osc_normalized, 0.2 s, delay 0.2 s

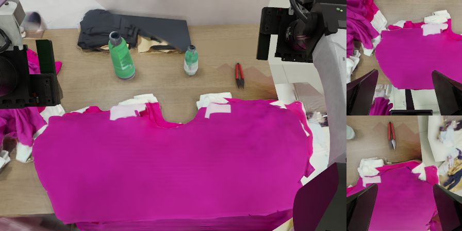R 444 -262 251, 68 -10 -72, -13 -99 1, 86. L 312 237 313, 69 -1 -73, 0 -100 1, 86. Camera 1 -10 726, 52 -1 -85, -3 -100 -1

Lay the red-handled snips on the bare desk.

[-0.005, -0.002, 0.011, 0.003, 0.000, 0.003, -1.00, 0.000, 0.000, 0.000, 0.000, 0.000, 0.000, -1.00]
